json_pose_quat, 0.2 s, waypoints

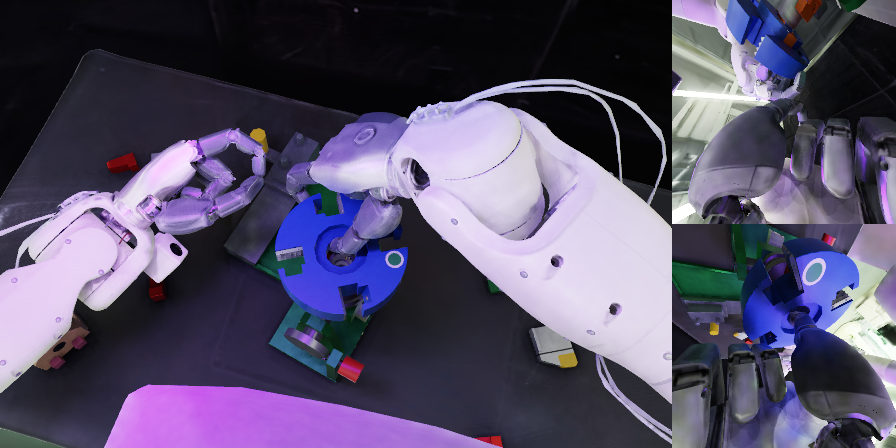R 429 71 223, -18 19 -97, -73 -68 0, 51, tips -50 -64 202, -48 -126 203, -21 -75 99, -2 -79 92, 15 -87 82. L 456 151 245, 17 -99 -4, 98 16 10, 0, tips -37 93 188, -38 99 190, -20 75 102, 0 77 96, 19 83 84. Camera 187 3 796, 38 9 -92, 24 -97 0
{"right": {"position": [0.429, 0.071, 0.223], "rotation": [0.051, -0.909, 0.396, 0.119], "gripper": 0.051, "thumb": [-0.050, -0.064, 0.202], "index": [-0.048, -0.126, 0.203], "middle": [-0.021, -0.075, 0.099], "ring": [-0.002, -0.079, 0.092], "little": [0.015, -0.087, 0.082]}, "left": {"position": [0.456, 0.151, 0.245], "rotation": [0.550, 0.492, 0.527, -0.421], "gripper": 0.000, "thumb": [-0.037, 0.093, 0.188], "index": [-0.038, 0.099, 0.190], "middle": [-0.020, 0.075, 0.102], "ring": [0.000, 0.077, 0.096], "little": [0.019, 0.083, 0.084]}}

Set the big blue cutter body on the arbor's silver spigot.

{"right": {"position": [0.429, 0.071, 0.216], "rotation": [0.050, -0.909, 0.396, 0.119], "gripper": 0.006, "thumb": [-0.050, -0.063, 0.202], "index": [-0.048, -0.125, 0.203]}, "left": {"position": [0.456, 0.152, 0.244], "rotation": [0.549, 0.492, 0.528, -0.421], "index": [-0.038, 0.098, 0.189], "ring": [0.000, 0.077, 0.095]}}
